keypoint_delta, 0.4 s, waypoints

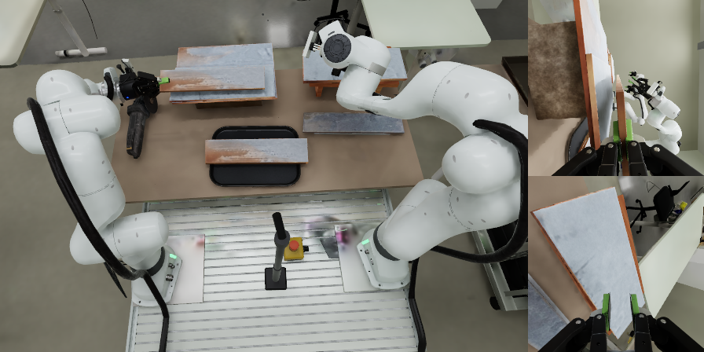R 265 816 838, 26 71 65, 26 -70 66, 29. L -385 905 812, 98 -4 21, -4 -100 -1, 9. Camera 1069, -1 91 42, 100 2 0

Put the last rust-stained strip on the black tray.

R500500500501496503499502497 L528501352501509499500490499
